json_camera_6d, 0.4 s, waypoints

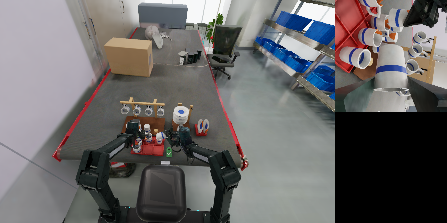R -17 158 900, -69 -18 70, -33 -78 -52, 51. L -208 153 934, 1 1 100, -100 -6 1, 46. Camera 930, 3 -69 -72
{"right": {"position": [-0.017, 0.158, 0.900], "rotation": [-0.644, 0.596, -0.480, -0.334, -0.783, -0.525], "gripper": 0.051}, "left": {"position": [-0.208, 0.153, 0.934], "rotation": [-0.059, 0.998, -0.014, -0.998, -0.059, 0.010], "gripper": 0.046}}

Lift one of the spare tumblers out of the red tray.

{"right": {"position": [-0.012, 0.143, 0.891], "rotation": [-0.701, 0.455, -0.550, -0.158, -0.850, -0.502], "gripper": 0.034}, "left": {"position": [-0.171, 0.181, 0.917], "rotation": [-0.039, 0.999, -0.021, -0.999, -0.039, 0.003], "gripper": 0.030}}
